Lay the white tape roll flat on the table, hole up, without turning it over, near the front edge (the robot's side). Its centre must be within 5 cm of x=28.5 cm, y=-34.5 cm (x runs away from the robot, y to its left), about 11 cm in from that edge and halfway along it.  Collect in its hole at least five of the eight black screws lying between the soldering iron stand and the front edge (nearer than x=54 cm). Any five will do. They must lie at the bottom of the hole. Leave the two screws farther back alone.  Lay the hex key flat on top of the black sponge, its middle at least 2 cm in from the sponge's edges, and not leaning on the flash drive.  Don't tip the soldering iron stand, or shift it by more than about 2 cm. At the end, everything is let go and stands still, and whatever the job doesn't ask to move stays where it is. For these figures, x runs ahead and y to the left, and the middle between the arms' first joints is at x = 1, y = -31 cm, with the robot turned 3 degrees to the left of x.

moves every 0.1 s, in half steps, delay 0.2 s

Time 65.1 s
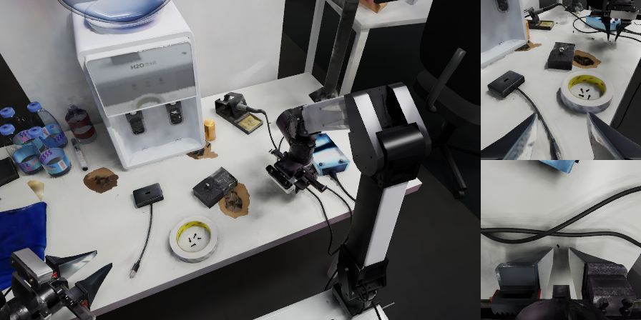C549 R536678378500600497565498424020 L437643314554533578582499443039

R497508501
R498508499
R500500500
hold
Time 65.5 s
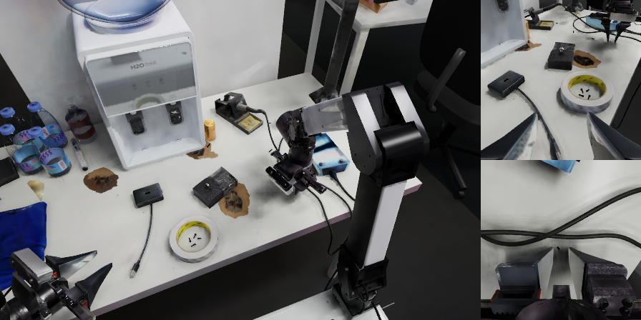C549 R536679378500600498565498424020 L437643314554533578582499443039

hold
hold
R500502500500500500480
R500502500500500500480
R502500496498500499491
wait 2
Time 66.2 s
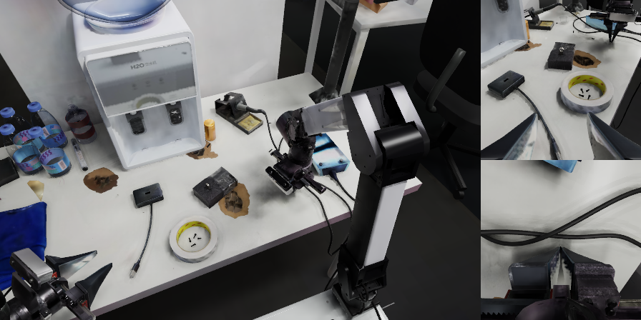C549 R536679378500600498565498424002 L437643314554533578582499443039

hold
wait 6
R499482497
R496464494
R479434487503504499498
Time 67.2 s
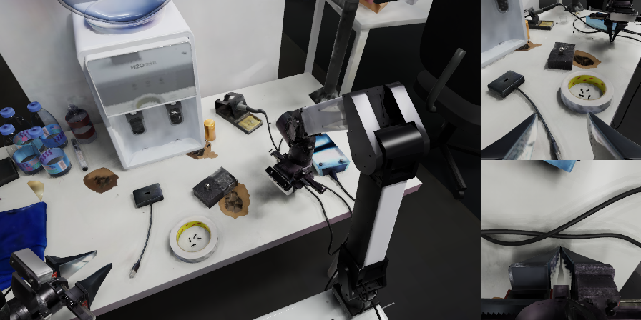C549 R536677377501600496565497424003 L437643314554533578582499443039

R467414480504506500498
R436426456503522499498
R411450437501536498498
R391468429501546498498
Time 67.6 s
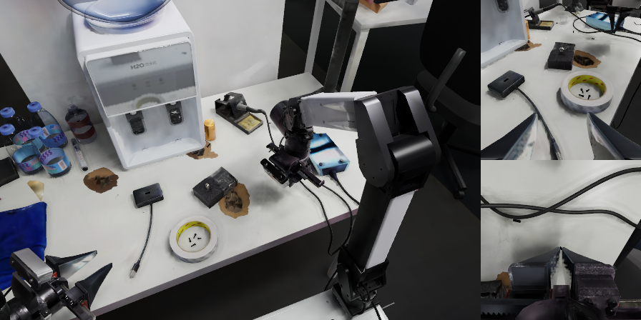C549 R529665373500600497562498422003 L437643314554533578582499443039

R387474432503550499498
R385480433504556500498
R386486431503558499498
R385492433503560499498
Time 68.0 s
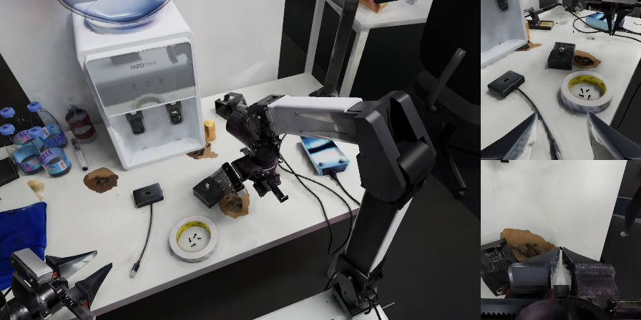C549 R504660357501600497537497407003 L437643314554533578582499443039

R385494433504560502498
R393502439504558502498
R400506444504554502498
R429534462504542502498
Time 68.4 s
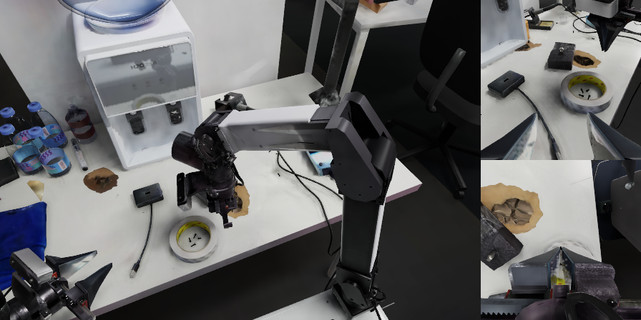C549 R485660344501600497510497401003 L437643314554533578582499443039

R453556478504530502498
R476564496504516502498
R484558502503508503498
R489542506505504504498
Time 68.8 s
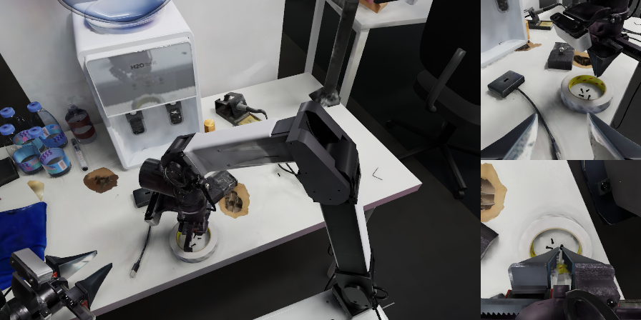C549 R477671338502600497491497400003 L437643314554533578582499443039

R489532506504502506498
R491516507504502506498
R491504507
R492498508
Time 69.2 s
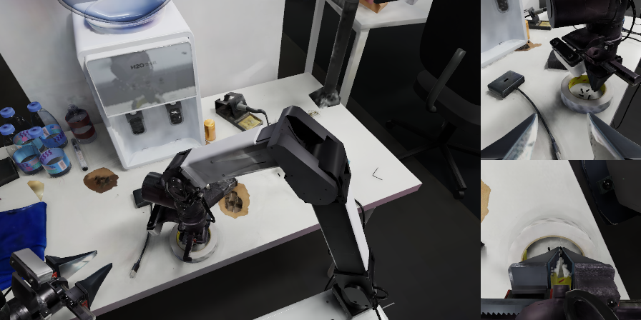C549 R476677338502600497490497401003 L437643314554533578582499443039

R493498506
R493498506
R493498506
R493498506
R493498506
R496498505
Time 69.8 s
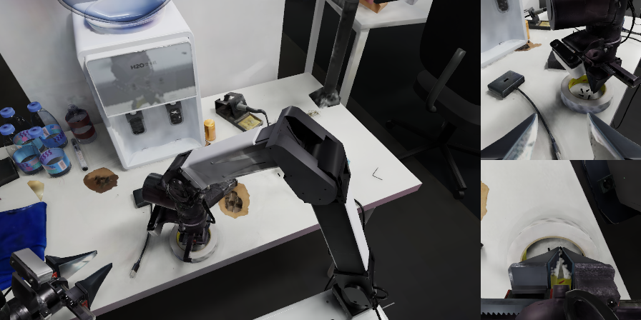C549 R476677338501600498490498401003 L437643314554533578582499443039

R497498503
hold
hold
hold
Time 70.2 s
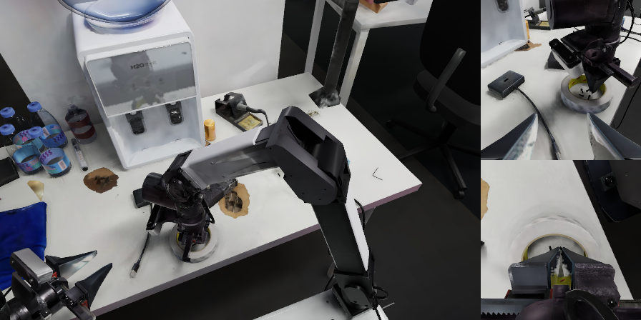C549 R476677339500600498489498401003 L437643314554533578582499443039

R499496502500500500514
R499494502500500500511
R500474500500500500510
R500458500
R507422503500504500508
R517398505500508500507
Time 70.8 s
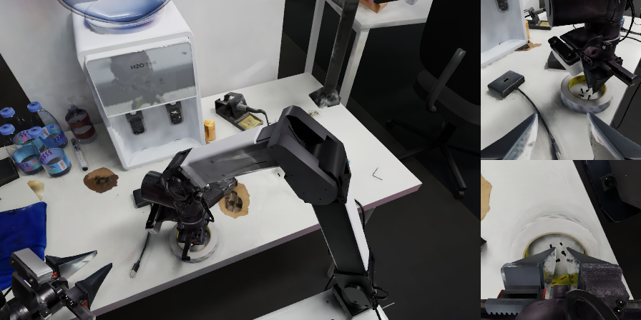C549 R475673339500600498489498401014 L437643314554533578582499443039

R552416521501526498506
R581450534499542497500
R598480540498552495500
R594488541499556497500
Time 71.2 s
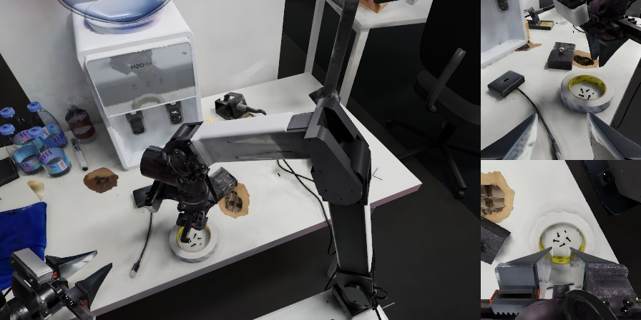C549 R483658343499600499475499403022 L437643314554533578582499443039

R589490541500554500500
R589490541500554500500
R589492541500554500500
R589492541500554500500
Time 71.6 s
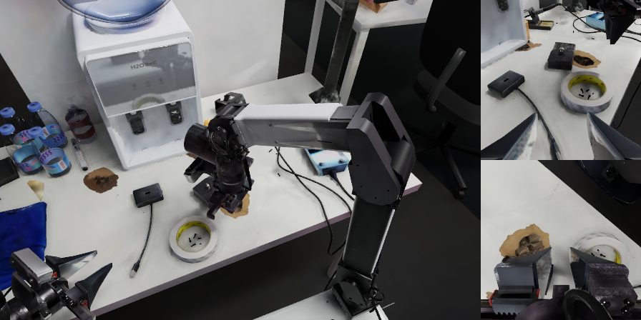C549 R501656351500600500443500418022 L437643314554533578582499443039

R590492539499554502500
R590492539497554501500
R590492539497552501500
R592494538497552501500
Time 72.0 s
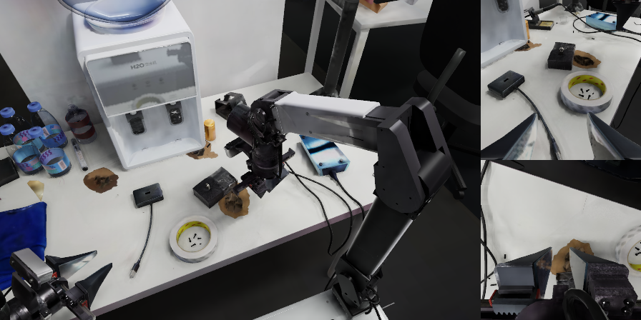C549 R521654361500600501415500447022 L437643314554533578582499443039

R594494539497552501500
R596496540499552502500
R597496542499552502500
R600496546499552502500
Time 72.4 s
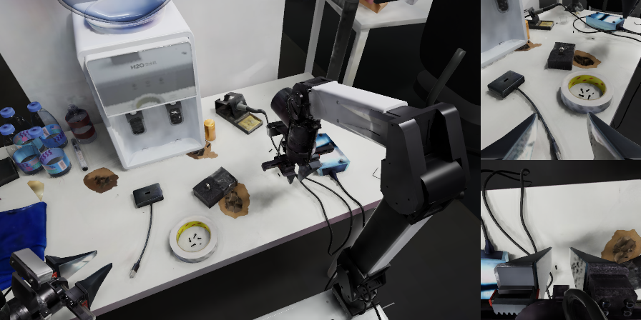C549 R537654368500600500403500476022 L437643314554533578582499443039

R604498547499552502505
R606502546499552502505
R613504551499552502500
R617506552499552502500
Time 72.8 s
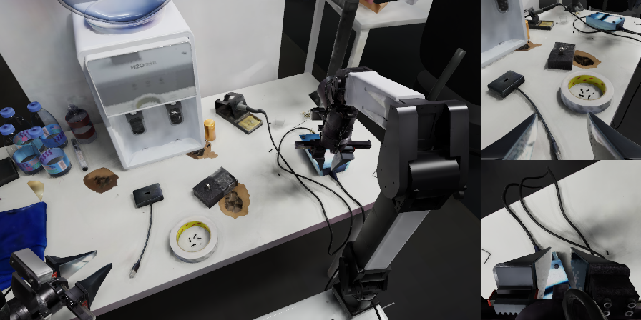C549 R561653379501600501401500515026 L437643314554533578582499443039

R621508552499550502500
R623508553499550502500
R616514550499548502500
R606520546499546502500
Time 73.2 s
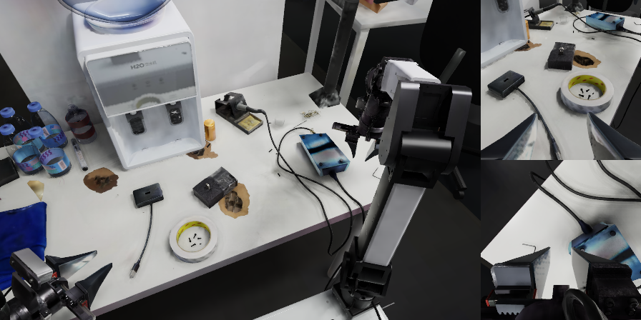C549 R585655389501600500412501547026 L437643314554533578582499443039

R566546534498534504500
R533568524500522504500
R502572516501510503500
R491564511
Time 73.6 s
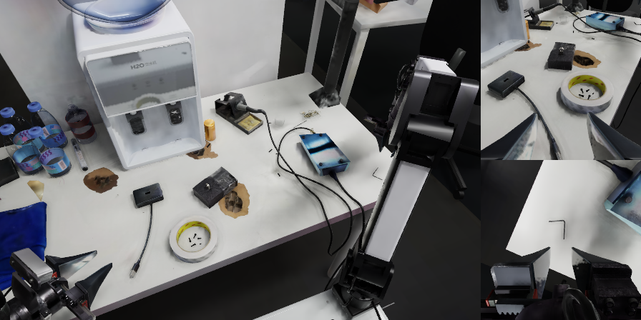C549 R597665395500600499423501564026 L437643314554533578582499443039

R490546509
R492536508
R496520505
R497510503
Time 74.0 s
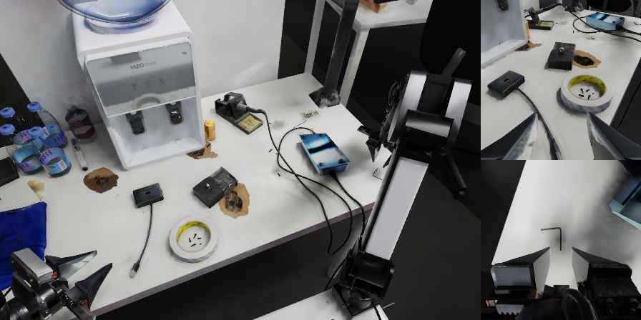C549 R596672396500600500424500565026 L437643314554533578582499443039

R497502503
hold
hold
R498508499
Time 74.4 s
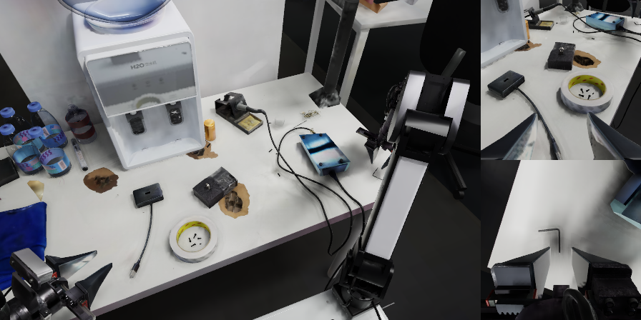C549 R596674396500600500424500565026 L437643314554533578582499443039

R497514497
R498518495
R498516495
R500516496
R499514497
